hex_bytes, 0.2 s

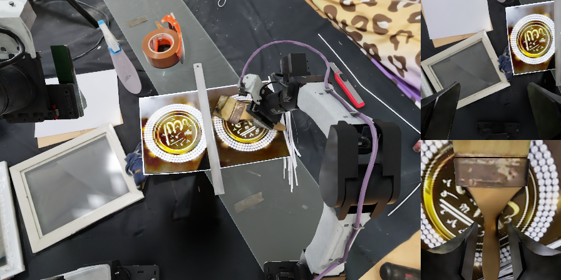R 146 738 364, -53 82 21, 37 1 93, 39. L -262 396 226, -4 76 65, 100 1 5, 87. Camera 762, 0 93 37, 100 0 0

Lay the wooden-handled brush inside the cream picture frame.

7FF8017FA7ED809813FFF800800800800800800000
